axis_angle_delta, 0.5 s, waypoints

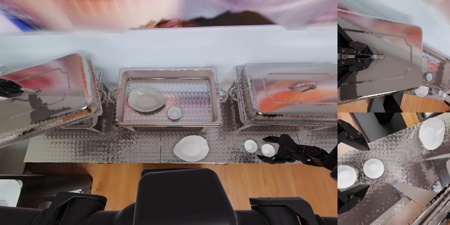R 244 -453 74, 23 41 -89, 87 -50 -1, 89. L 405 575 420, 16 -44 -88, -94 -33 0, 10. Camera 147 6 903, 33 3 -94, 0 -100 -3

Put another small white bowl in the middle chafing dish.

right position: 1.0 2.0 -4.1; rotation: 0.56 -0.72 -0.40 0.1; gripper: 8.9
left position: 0.0 0.0 0.0; rotation: -0.24 0.57 0.79 0.1; gripper: 0.0
